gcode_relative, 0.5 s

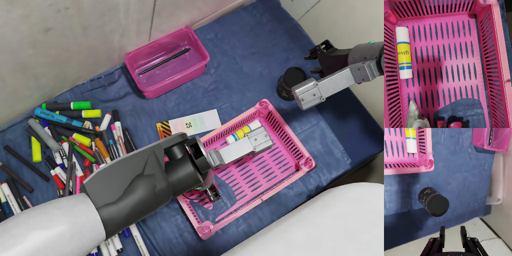R 341 -396 168, 53 0 -85, 85 -1 53, 25. L 263 -86 33, -2 -21 -98, -100 10 0, 42. Camera 124 51 900, 30 -19 -94, -54 -84 0

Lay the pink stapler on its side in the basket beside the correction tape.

T1 G91 G1 X0.0 Y0.0 Z0.0 A0.0 B0.0 C0.0 S23.4
T2 G91 G1 X-0.4 Y-0.3 Z-7.9 A0.0 B0.0 C0.0 S23.4
